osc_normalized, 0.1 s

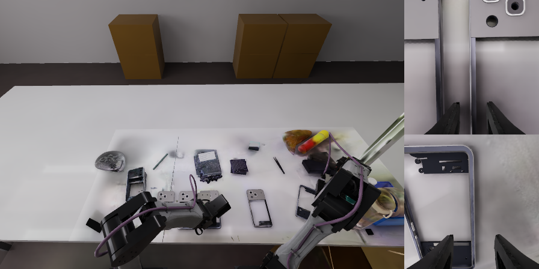R 264 -526 54, -2 2 -100, -47 -88 -1, 35. L 222 -9 17, 42 2 -91, 0 -100 -2, 22. Camera -88 -1 843, 69 -1 -72, -2 -100 0

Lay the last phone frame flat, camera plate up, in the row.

[-0.001, 0.002, -0.030, 0.000, 0.000, 0.000, 0.19, 0.005, -0.006, 0.022, -0.016, -0.012, 0.000, 0.47]
